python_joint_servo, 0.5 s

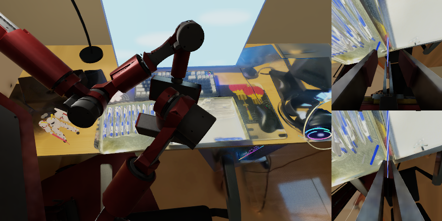R joints 134 -123 -101 -76 -15 121 -27, 382 13 72, 7 8 -99, 75 -66 0, 1. L joints -124 -131 95 -83 3 132 -78, 430 67 93, -32 -36 -88, 75 -66 0, 34. Camera 274 -154 614, 27 43 -86, 88 -47 4
right.servo_j([2.340, -2.149, -1.756, -1.326, -0.267, 2.106, -0.463])
right.gripper.move(0.001)
left.servo_j([-2.157, -2.292, 1.653, -1.444, 0.049, 2.297, -1.363])
left.gripper.move(0.034)

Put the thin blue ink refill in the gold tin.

right.gripper.move(0.000)
left.servo_j([-2.138, -2.291, 1.660, -1.432, 0.051, 2.276, -1.362])
